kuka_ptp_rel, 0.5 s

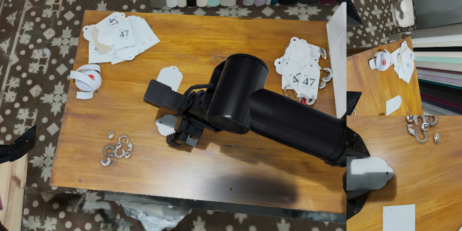R joints -56 -14 69 -95 -52 78 1, 397 88 14, 12 34 -93, 94 -34 -1, 59. L joints 3 7 46 -129 -30 46 -92, 378 426 167, 75 -36 -56, -41 -91 3, 103. Camera 151 26 879, 31 8 -95, 3 -100 -7

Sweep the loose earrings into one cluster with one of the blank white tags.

R: PTP_REL {A1 -0.34, A2 0.33, A3 0.04, A4 0.30, A5 -0.43, A6 0.55, A7 -0.27}
R: GRIP(70.3)
